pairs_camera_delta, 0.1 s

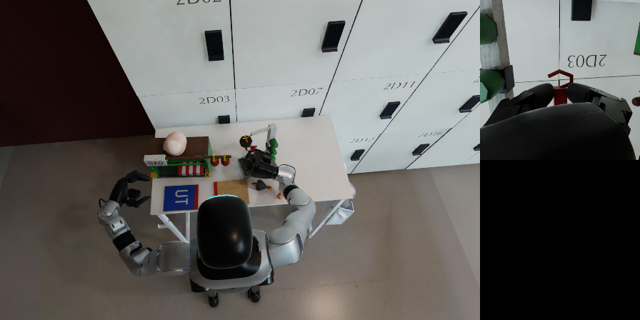R 48 -35 1076, -27 -84 46, -96 26 -10, 14, tips -14 76 125, -14 98 123, -50 44 58. L -317 94 987, 98 -10 20, -18 -87 47, 57, tips 13 50 125, 15 116 132, 46 41 54. Camera 1085, -2 -46 -89

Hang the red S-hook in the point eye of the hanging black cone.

R: position x=-9 y=+3 z=+0 rotation rx=-0.1 ry=+0.1 rz=+0.0 grip=-14 index index_x=+0 index_y=+0 index_z=+0 | L: position x=+0 y=+0 z=+0 rotation rx=+0.0 ry=-0.1 rz=+0.0 grip=+6 thumb thumb_x=+0 thumb_y=+1 thumb_z=+0 index index_x=+0 index_y=-1 index_z=+0
